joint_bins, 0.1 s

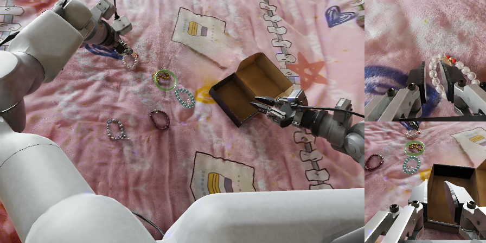R joints -82 40 32 114 33 -21 -31, 443 -176 156, 62 62 -49, 71 -71 0, 24. L joints -6 -58 61 -45 -54 19 37, 701 171 35, 36 -47 -81, -79 -61 0, 17. Camera 14 207 873, 44 -20 -87, -8 -98 18

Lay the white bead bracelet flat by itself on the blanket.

128 128 128 128 128 128 128 62 128 128 128 128 128 128 129 56
